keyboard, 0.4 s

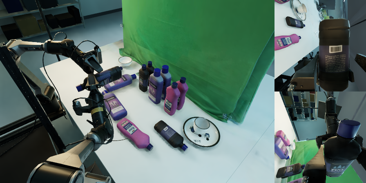R -188 442 529, -28 -29 91, 9 -96 -28, 73. L -154 425 546, 73 27 -63, 7 -95 -31, 99. Camera 771, 0 68 73, 100 0 0

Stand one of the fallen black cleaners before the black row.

R> d16 f8 s1 k3 e2 j5 x41 L> a23 r11 w31 i1 q1
